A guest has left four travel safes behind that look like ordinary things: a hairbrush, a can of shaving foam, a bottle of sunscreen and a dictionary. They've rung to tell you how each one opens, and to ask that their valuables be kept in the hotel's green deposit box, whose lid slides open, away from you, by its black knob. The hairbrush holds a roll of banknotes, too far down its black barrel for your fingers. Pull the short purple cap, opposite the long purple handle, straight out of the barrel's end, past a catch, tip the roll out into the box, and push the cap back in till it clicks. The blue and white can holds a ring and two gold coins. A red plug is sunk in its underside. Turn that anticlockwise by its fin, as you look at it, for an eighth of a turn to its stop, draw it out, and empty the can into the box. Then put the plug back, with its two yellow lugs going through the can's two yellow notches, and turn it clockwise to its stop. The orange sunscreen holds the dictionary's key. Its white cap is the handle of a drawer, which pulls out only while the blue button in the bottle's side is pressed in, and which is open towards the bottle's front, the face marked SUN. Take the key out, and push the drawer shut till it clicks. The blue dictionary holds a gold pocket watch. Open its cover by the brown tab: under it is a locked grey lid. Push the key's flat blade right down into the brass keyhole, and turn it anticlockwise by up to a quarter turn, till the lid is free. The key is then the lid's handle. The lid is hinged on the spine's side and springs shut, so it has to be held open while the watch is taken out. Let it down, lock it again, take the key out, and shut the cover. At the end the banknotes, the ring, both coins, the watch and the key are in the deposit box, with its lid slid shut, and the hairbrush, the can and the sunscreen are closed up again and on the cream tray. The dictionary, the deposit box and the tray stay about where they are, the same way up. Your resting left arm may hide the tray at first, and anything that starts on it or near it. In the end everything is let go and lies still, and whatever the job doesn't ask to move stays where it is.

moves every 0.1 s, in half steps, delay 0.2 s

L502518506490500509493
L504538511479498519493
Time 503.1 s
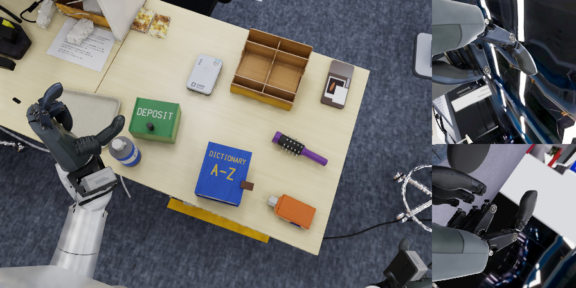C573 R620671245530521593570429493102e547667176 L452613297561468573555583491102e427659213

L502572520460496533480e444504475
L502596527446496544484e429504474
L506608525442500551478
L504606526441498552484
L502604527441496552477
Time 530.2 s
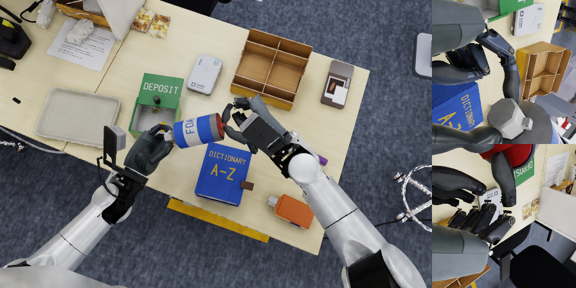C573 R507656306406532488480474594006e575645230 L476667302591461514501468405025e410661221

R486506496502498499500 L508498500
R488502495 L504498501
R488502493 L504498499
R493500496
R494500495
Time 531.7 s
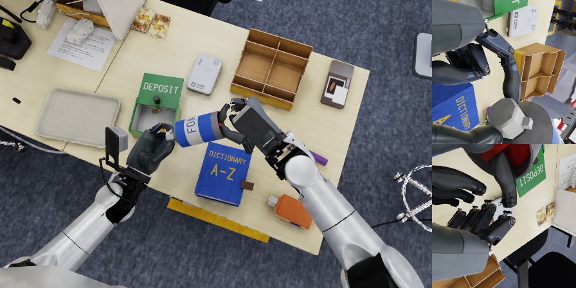C573 R505657306406533489486494599008e575646229 L477666302591461514504474403025e411661222

R498500494448516495494 L504496499520496502490
R494496495466508498492 L502494501513496500490
R495498497483502499492 L502494501506498500490
R495498497496500499492 L501494502
R495500497 L501496502
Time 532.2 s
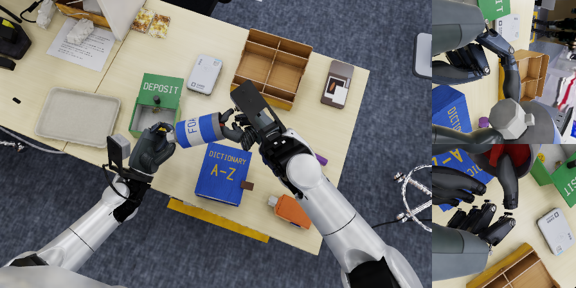C573 R505657306406532489502538593014e575646229 L477667302591461513509488401026e413661224

R495500497 L501496502
R494502495
R494502495
R494500495
R494502495
R495502497514492504514
R495502497529488506500
R499506496544482507496
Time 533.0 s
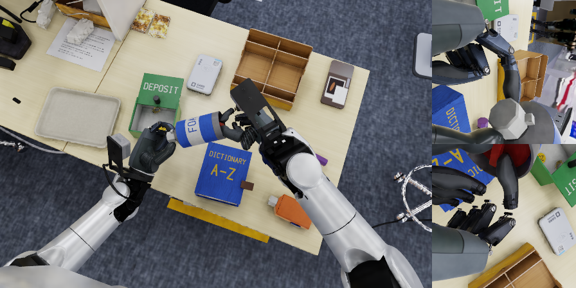C573 R505656306406532489502536593014e575646229 L477666302591461513509489401026e413661225

R501508496555478510490
R503510497559478509500
R504512501559480509500
R501506504542486506500
R499502504522492504500
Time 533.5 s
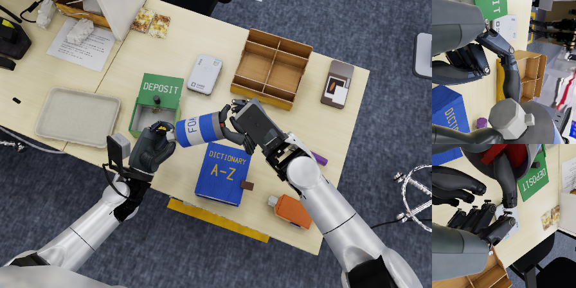C573 R505657306405529488484489598010e575647228 L477666302591461513509489401026e413661225

R499498502509496501500
hold
R499498502502500499492
R501498502502500499492
R501500502
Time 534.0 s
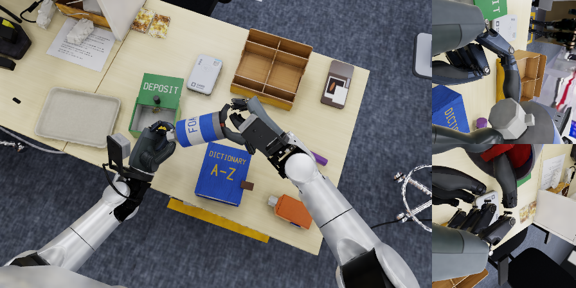C573 R505657306405529487479474594008e572645230 L477666302591461512509489401026e413661225

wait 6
R500500500500500500514
R500500500500500500509
hold
hold
hold
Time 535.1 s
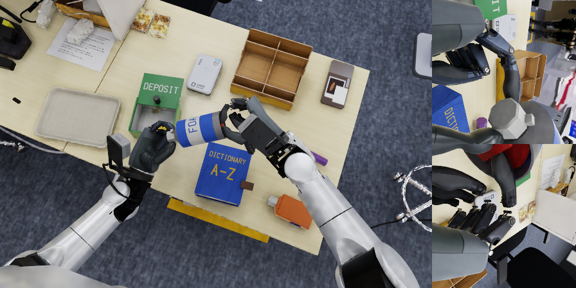C573 R505657306405529487479473594006e572645230 L477666302591461512509490401026e413661225

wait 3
R504498501504498501500
R506498500509498501500
R506498500508498500500
R504498501506498500500
hold
hold
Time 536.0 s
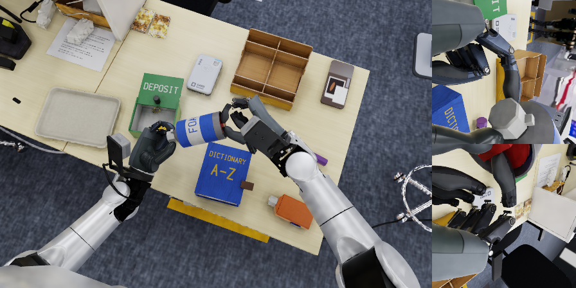C573 R506657306405529487478468592006e572645231 L478666302591461512509490401026e413661225

R499500498500498500492
R499500498500498500492
hold
hold
hold
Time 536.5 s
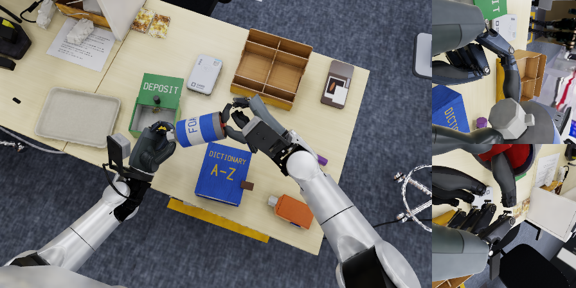C573 R507657306405529487477467592006e572644231 L477666302591461512509490401026e413661225

R498502501
R496502499
R494502500
R493502498
R494502500
R496502499
hold
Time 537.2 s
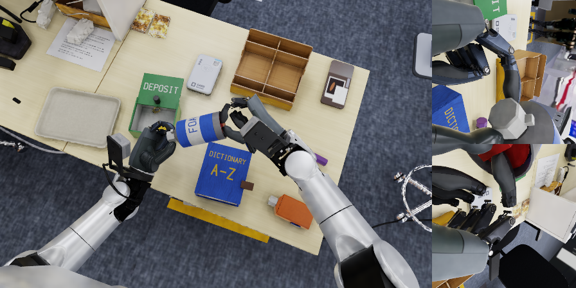C573 R506657306405529487477467592006e571644231 L477666302591461512509490401026e413661225

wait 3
R499502498500502500516
R499500498500500500516
R499500498500500500509
hold
hold
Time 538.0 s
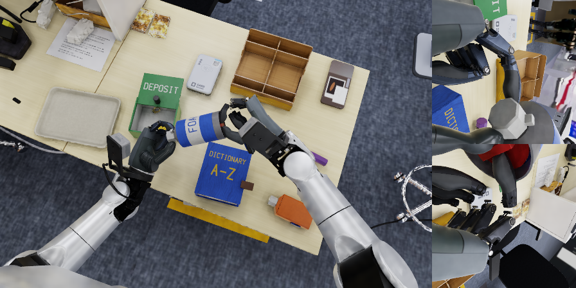C573 R505657306405529487477467592008e571645231 L477666302591461513509490401026e413661225

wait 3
R502500501
R507498502
R507498502
R507498502
R505496503
R502496501
R502498501
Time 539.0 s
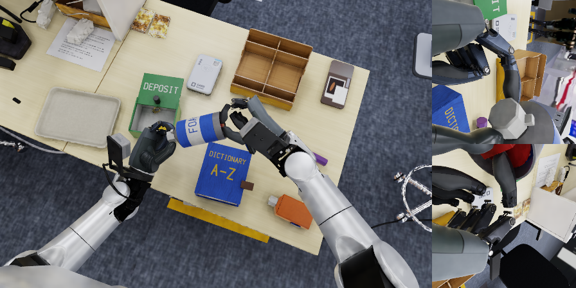C573 R506657306405529487477467592008e572645231 L478666302591461512509490401026e413661225

hold
hold
R505498503
R507498504
R505500503
hold
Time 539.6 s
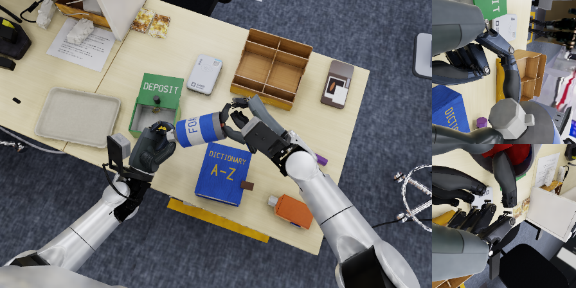C573 R506657306405529487477467592008e572644231 L478666302591461512509490401026e413661225

R500500500500500500487
R500500500500500500487
hold
hold
hold
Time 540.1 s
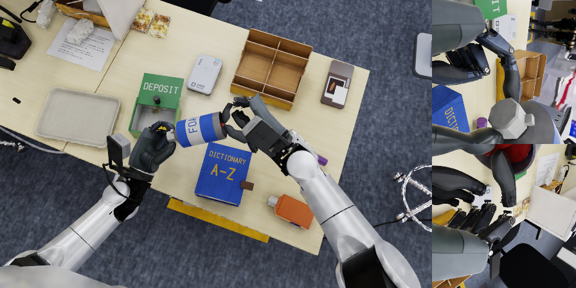C573 R507657306405529487478467592006e572644231 L477666302591461512509490401026e413661225

R498502501
R496502499
R493502498
R491502499
R491504497
R491504497
R493504496
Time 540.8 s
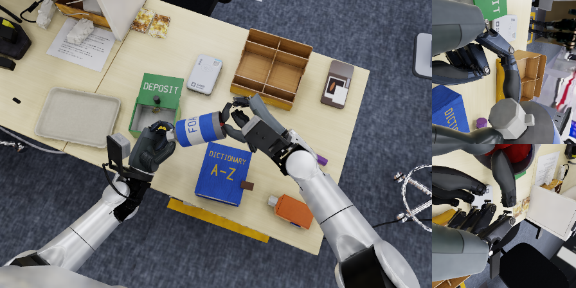C573 R507657307405529488478467592006e572644231 L477666302591461513509489401026e413661225

R493504496
R493504496
R493504496
R493502496
R493502496
R493502496
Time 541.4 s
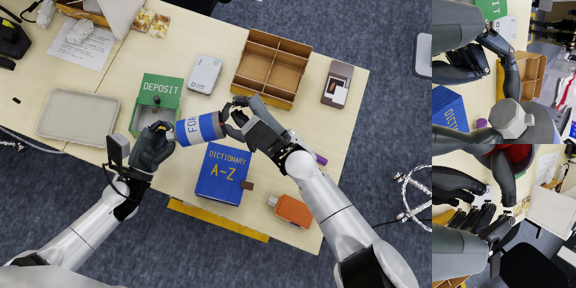C573 R506657307405529488478467592006e571644231 L477666303591461513509489401026e413661225

R494502495
R498502494500498500517
R503502495500498500517
R503502495500498500511
R502502499
R498502499
R496502499
R496502499
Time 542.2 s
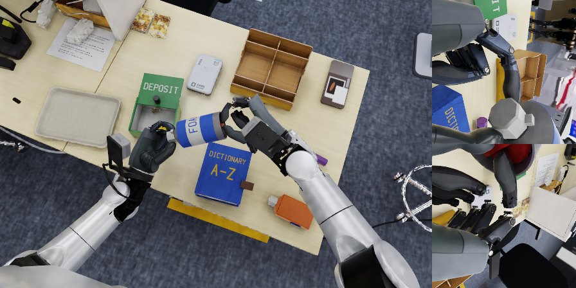C573 R506657306405529487478467592009e572644231 L478666302591461512509490401026e413661225

hold
hold
hold
R497502497500500500496
R497502497
R497502497
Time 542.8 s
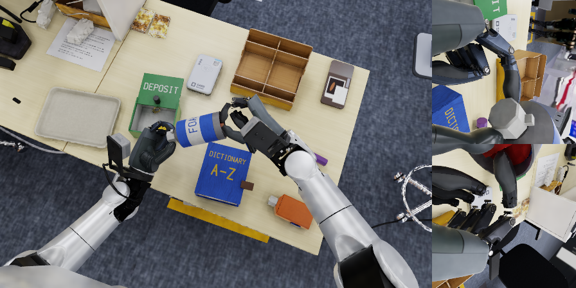C573 R506657306405529487478467592010e571644231 L477666302591461512509490401026e413661225

hold
R498502499500500500490
R498502499500500500490
hold
hold
